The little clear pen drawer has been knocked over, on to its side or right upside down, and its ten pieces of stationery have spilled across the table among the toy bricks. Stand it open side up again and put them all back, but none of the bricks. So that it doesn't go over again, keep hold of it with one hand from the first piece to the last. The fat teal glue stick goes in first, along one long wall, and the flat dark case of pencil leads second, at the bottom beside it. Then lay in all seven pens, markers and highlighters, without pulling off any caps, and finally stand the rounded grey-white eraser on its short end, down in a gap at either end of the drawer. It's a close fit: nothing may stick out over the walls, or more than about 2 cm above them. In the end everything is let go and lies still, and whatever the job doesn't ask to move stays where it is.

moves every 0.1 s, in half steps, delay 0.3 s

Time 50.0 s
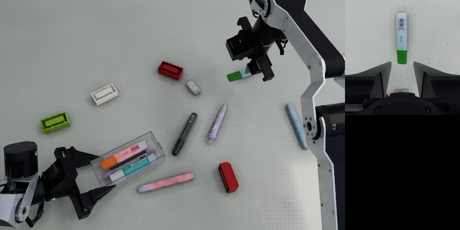C560 R546667383493598519532520407039 L461677313575553540453500588072

R498508504
hold
hold
hold
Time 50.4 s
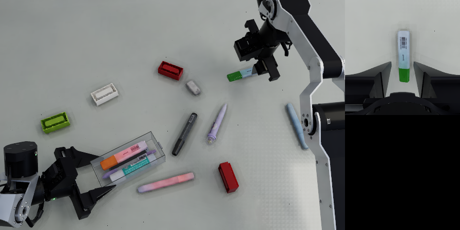C560 R551673386494598518531519407039 L461677313575553540453500588072

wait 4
R498514500
R498528498
R498536496
R498538494
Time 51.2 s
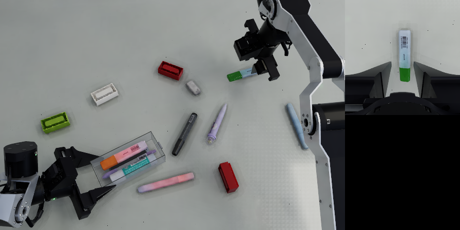C560 R550673387493598519531520407039 L461677313575553540453500588072

R498522500500500498493
R498514498500500498493
R498506498500500500486
R500502498500500500486
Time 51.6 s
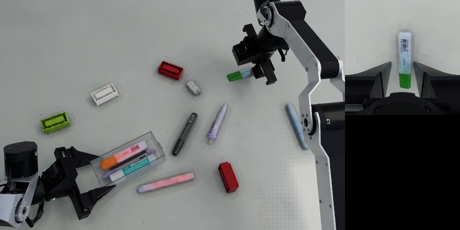C560 R550678387493598520532521407038 L461677313575553540453500588072

R500494498500500498486
R502488498500500498486
R501452482500500500487
R500416468500500500493
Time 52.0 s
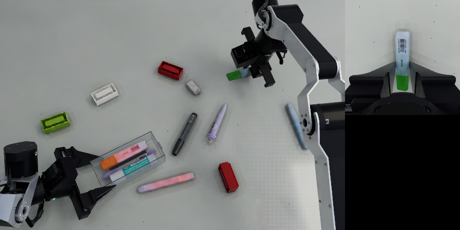C560 R550680387493598519532521408023 L461677313575553540453500588072

R473400446502498500493
R446406432504494498493
R408444412502492498490
R384478400500490498490
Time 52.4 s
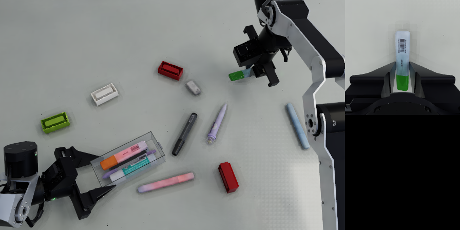C560 R550672383493598518532519407022 L461677313575553540453500588072

R374494398502488498490
R376498398502490500490
R378496402504490500490
R378492404506490500490
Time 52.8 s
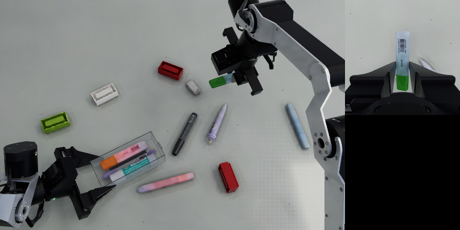C560 R531663367493598519537521409022 L461677313575553540453500588072

R376494404506490502490
R376496404506490502490
R376496406506490502490
R374496406506490502490
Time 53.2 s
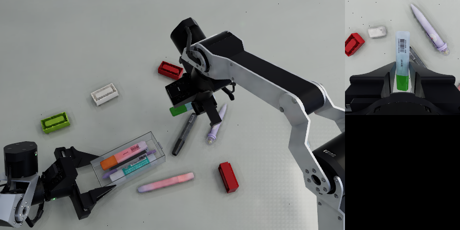C560 R506663349491597521542523412022 L461677313575553540453500588072

R387498414504492502490
R399502423504492502490
R437522452
R470540474
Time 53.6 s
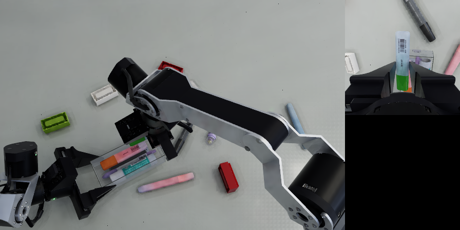C560 R482663330488596523547526416022 L461677313575553540453500588072

R492552499
R497558508500504500490
R497544510
R499526510
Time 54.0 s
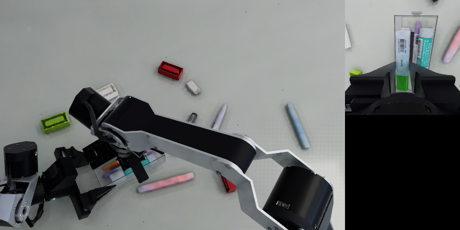C560 R470666322485596525549529418022 L461677313575553540453500588072

R499508508
R500502504
hold
hold
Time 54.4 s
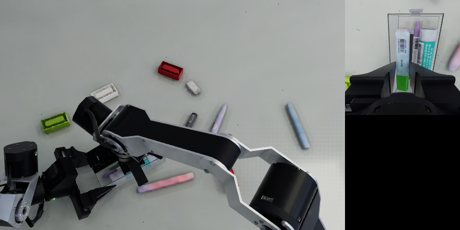C560 R469674323486596524549528417022 L461677313575553540453500588072

R500498502500502500514
hold
R498482504502500502500
R495464508504500504493
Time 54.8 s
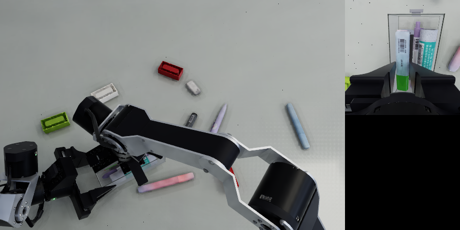C560 R469674323486596524549528417024 L461677313575553540453500588072

R502436506502504504492
R508412505502508504495
R531434512496534506500
R555466520487558507500
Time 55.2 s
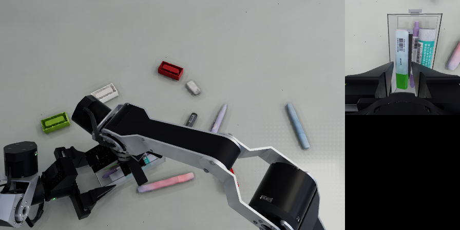C560 R469672323486596524548527417029 L461677313575553540453500588072

R578494529481580509513
R590508532479594509513
R592510530479598509508
R590508530481598511500
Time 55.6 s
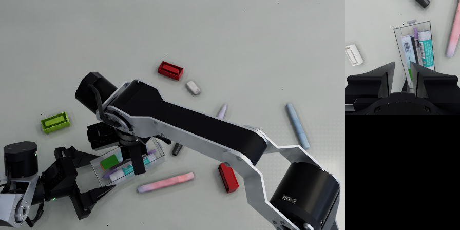C560 R476661326488596524518526405029 L461677313575553540453500588072

R590506530483598509500
R590508530484600507500
R588508530484600507500
R588508528484600507500
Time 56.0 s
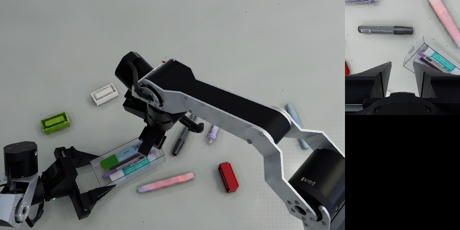C560 R493663333495598517449512415039 L461677313575553540453500588072

R590510528484602505500
R588510528484602505500
R579524523484592503500
R569534521486582501500
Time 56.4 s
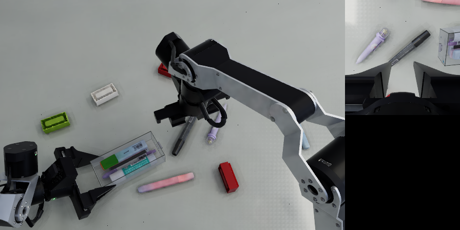C560 R511665340498600510404501472039 L461677313575553540453500588072

R542540509490550499500
R520540501494524500500
R502524496496508502500
R501512492
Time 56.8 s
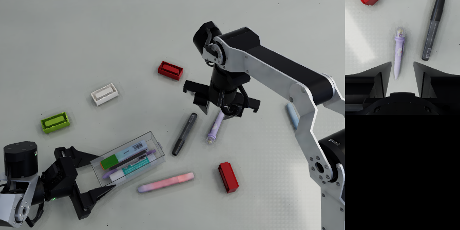C560 R525669344500600502406499534039 L461677313575553540453500588072

R500504496
R500502496
R502502494
R500502496
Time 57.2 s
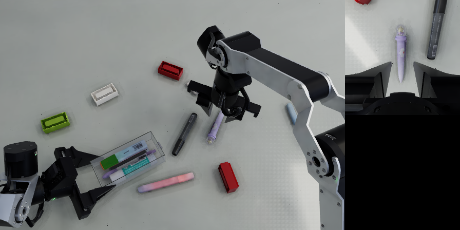C560 R526673345499600500409499540039 L461677313575553540453500588072

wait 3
R502516496
R503532492498500498500
R502544494498500498495
R502546498500500498495
R502528498502500498486
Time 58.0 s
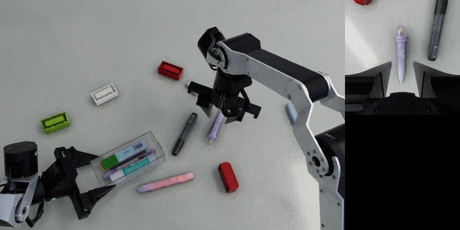C560 R526674344499600500409499541039 L461677313575553540453500588072

R502512498500500498486
R500502502500500498486
R500500502502500500486
R500496504502500500488
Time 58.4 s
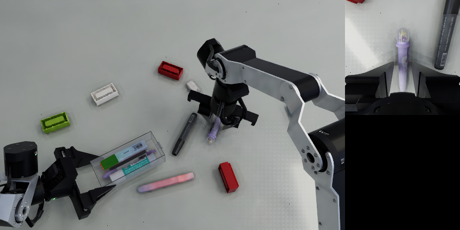C560 R527681343499600499409500541027 L461677313575553540453500588072

R498490506504500500490
R498460506504498500494
R498428506504498500494
R474408498504504500494
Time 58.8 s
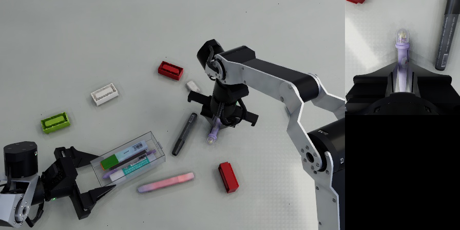C560 R527681343499600499409500541016 L461677313575553540453500588072

R451404487506510500490
R412438462504520500490
R387468448504528500490
R374490440502530500490
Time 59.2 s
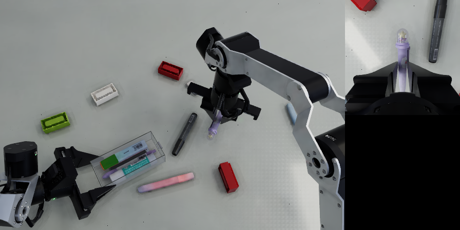C560 R525670342500600498410501543016 L461677313575553540453500588072

R372500437500532500490
R372502439502534500490
R368502439502534500490
R378502442502532498490
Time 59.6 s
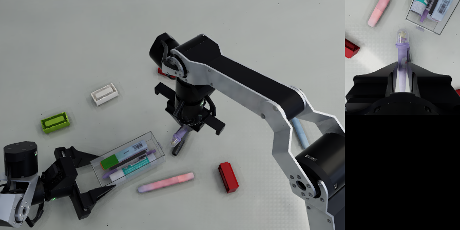C560 R503664332499600500423500564016 L461677313575553540453500588072

R389504449502530498490
R426518465500520498490
R457530479500512498490
R482542493500508498490
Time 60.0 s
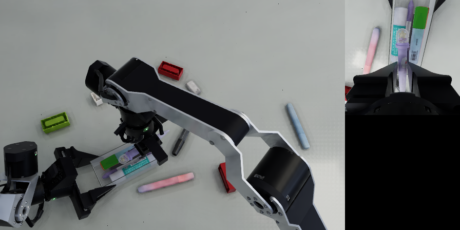C560 R479664319500600499443500582016 L461677313575553540453500588072

R490550497
R492536497
R494524496
R494508498
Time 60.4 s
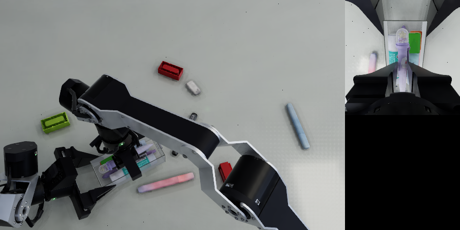C560 R471670316500600499450500587016 L461677313575553540453500588072

R496502500
hold
hold
R498498502502500502514
